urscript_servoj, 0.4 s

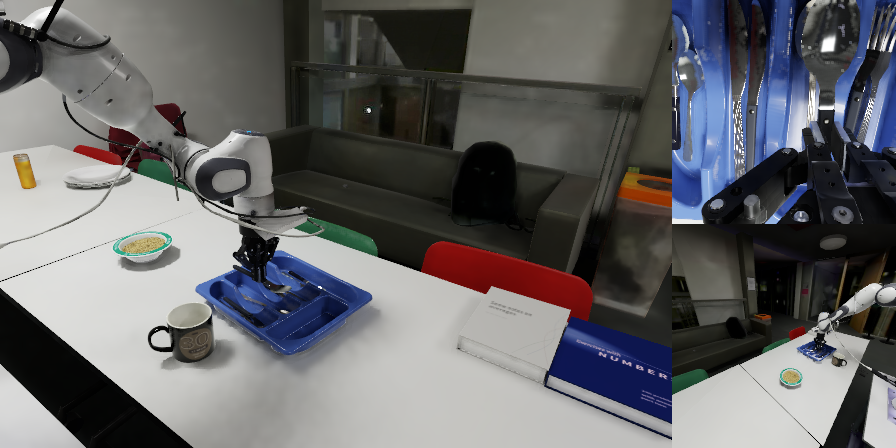R joints -20 32 2 -105 -2 139 -104, 612 -207 91, -1 -2 -100, -100 4 0, 12. Camera -8 -841 624, 76 51 -41, 57 -82 2
servoj([-0.3479, 0.5652, 0.0318, -1.8408, -0.0340, 2.4219, -1.8178])
rq_move(221)

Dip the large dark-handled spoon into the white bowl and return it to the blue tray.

servoj([-0.3498, 0.6484, 0.0325, -1.8068, -0.0401, 2.4710, -1.8235])
rq_move(255)
